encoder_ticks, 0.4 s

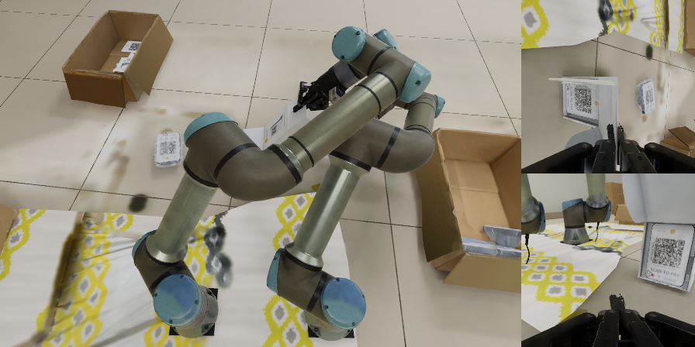R joints 60 -35 54 -38 -67 10, 570 -255 107, -56 77 -30, 81 58 -2, 0. L joints 37 -52 39 -44 -65 -57, 556 -109 330, 3 66 -75, 2 75 66, 2. Camera -126 -11 1005, 54 2 -84, 2 -100 -1
2736,1653,2657,1612,1286,2161,0,2473,1454,2495,1549,1307,1395,2

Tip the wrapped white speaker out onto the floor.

2735,1656,2655,1608,1287,2218,0,2463,1480,2450,1545,1284,1399,0
